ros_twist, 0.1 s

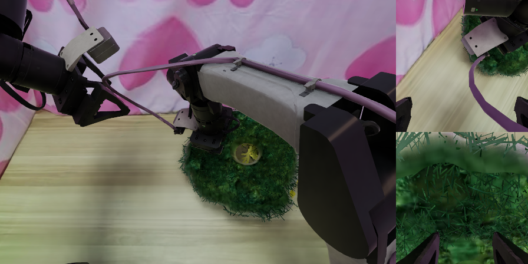R 334 3 97, 7 -14 -99, 95 -28 11, 46. L 316 196 278, 33 -53 -78, -77 -63 10, 90. Camera 55 5 578, 54 8 -84, 9 -100 -4

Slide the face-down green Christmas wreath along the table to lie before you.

right_twist: {linear: {x: 0.001, y: -0.007, z: 0.000}, angular: {x: -0.04, y: -0.01, z: -0.01}}
right_gripper: {position: 0.046}
left_twist: {linear: {x: -0.002, y: -0.004, z: 0.002}, angular: {x: 0.01, y: 0.02, z: 0.01}}
left_gripper: {position: 0.090}
